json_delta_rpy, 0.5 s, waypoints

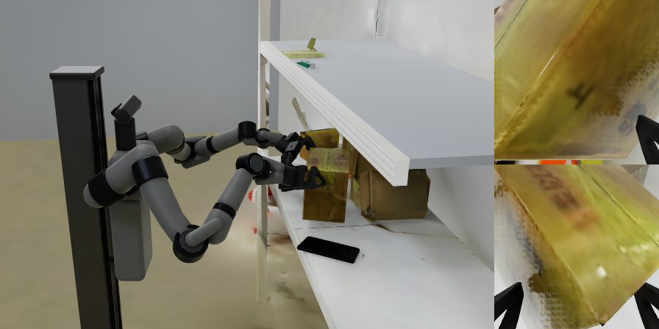R 586 10 151, 74 51 -43, 66 -66 36, 90. L 599 197 140, 76 -45 -47, -65 -50 -57, 89. Base. Camera 424 -1641 814, -2 94 -34, 100 2 0

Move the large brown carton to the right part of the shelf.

{"right": {"position": {"x": -6.6, "y": 8.6, "z": 5.5}, "rotation": {"roll": 1.0, "pitch": 0.2, "yaw": 1.5}}, "left": {"position": {"x": -4.0, "y": -9.4, "z": 4.6}, "rotation": {"roll": -0.2, "pitch": 0.3, "yaw": -1.6}}}
